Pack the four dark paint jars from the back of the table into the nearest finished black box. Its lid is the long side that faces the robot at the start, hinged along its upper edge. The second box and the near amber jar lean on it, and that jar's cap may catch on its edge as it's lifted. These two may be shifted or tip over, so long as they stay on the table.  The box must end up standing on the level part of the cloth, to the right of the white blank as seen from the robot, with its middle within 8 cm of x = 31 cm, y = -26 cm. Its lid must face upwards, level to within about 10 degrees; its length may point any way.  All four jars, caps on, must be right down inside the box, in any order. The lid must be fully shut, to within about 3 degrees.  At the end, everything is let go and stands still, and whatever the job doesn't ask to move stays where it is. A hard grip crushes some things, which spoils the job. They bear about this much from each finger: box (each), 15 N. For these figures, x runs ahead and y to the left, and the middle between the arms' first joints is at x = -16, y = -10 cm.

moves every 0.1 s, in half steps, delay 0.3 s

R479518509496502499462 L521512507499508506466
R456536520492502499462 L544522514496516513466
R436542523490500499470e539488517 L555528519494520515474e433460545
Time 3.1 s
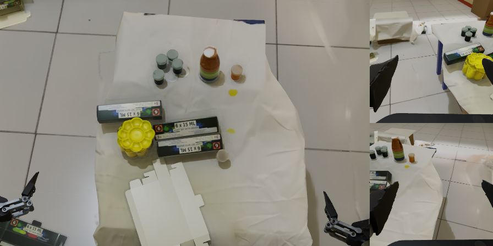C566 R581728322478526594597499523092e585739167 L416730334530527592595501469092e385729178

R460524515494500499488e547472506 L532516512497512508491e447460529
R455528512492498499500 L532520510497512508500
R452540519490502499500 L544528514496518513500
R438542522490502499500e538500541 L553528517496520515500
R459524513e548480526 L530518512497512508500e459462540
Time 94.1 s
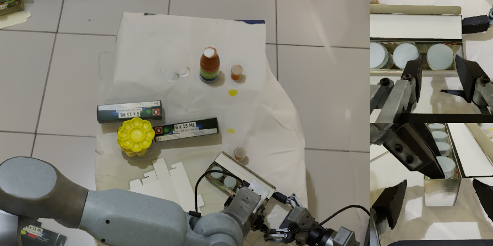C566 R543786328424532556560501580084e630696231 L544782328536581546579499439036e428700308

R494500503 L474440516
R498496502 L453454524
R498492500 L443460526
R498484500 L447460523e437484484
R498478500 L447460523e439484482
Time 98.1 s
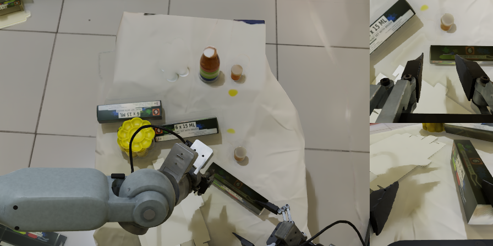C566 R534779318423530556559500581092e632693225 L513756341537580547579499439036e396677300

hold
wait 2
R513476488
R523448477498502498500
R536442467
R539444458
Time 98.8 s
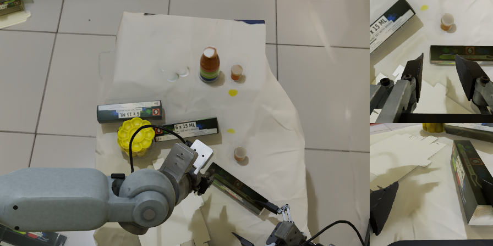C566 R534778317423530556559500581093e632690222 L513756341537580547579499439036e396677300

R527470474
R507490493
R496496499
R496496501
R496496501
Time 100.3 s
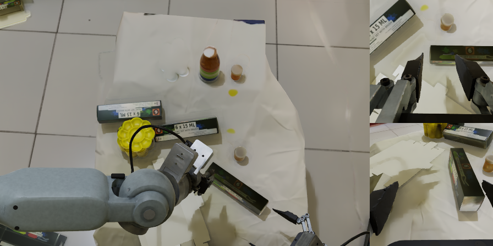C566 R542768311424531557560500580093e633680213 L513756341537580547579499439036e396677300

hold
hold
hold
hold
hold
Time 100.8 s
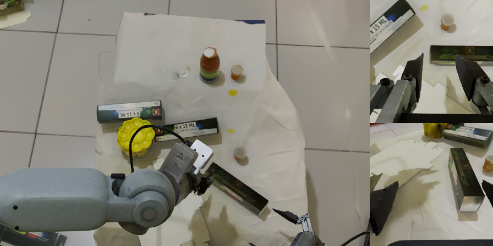C566 R542768311424531557560500580093e633680213 L513756341537580547579499439036e396677300

done
